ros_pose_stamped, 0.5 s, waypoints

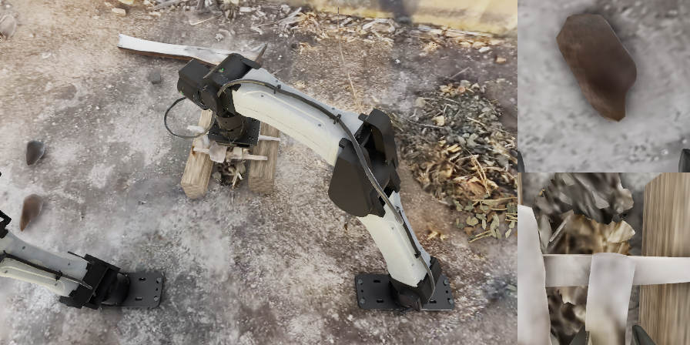R 310 48 116, 22 -3 -97, -13 -99 0, 21. L 138 569 102, 22 -10 -97, -39 -92 0, 76. Camera -80 -6 711, 46 1 -89, 1 -100 -1
right_pose: {position: {x: 0.3098, y: 0.0478, z: 0.1156}, orientation: {x: 0.991, y: -0.066, z: 0.112, w: 0.009}}
right_gripper: {position: 0.0211}
left_pose: {position: {x: 0.1384, y: 0.5692, z: 0.1021}, orientation: {x: 0.973, y: -0.197, z: 0.118, w: 0.026}}
left_gripper: {position: 0.0755}

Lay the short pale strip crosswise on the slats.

right_pose: {position: {x: 0.3119, y: 0.0503, z: 0.1106}, orientation: {x: 0.991, y: -0.068, z: 0.115, w: 0.000}}
right_gripper: {position: 0.0158}
left_pose: {position: {x: 0.1384, y: 0.5691, z: 0.1021}, orientation: {x: 0.973, y: -0.197, z: 0.119, w: 0.027}}
left_gripper: {position: 0.0762}
